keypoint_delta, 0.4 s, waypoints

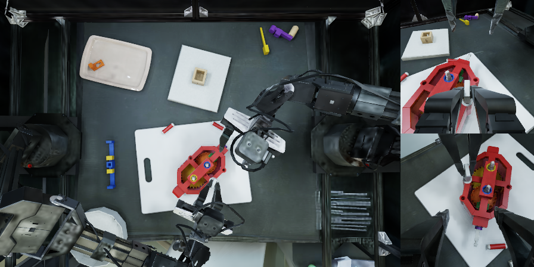R 90 533 -40, -39 66 -64, -85 2 53, 59. L 42 585 -124, 34 52 78, 92 0 -40, 8. Camera 701, 1 100 3, 100 -1 0

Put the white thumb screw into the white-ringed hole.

R500500500504500498496500502 L500511502493500503507500496
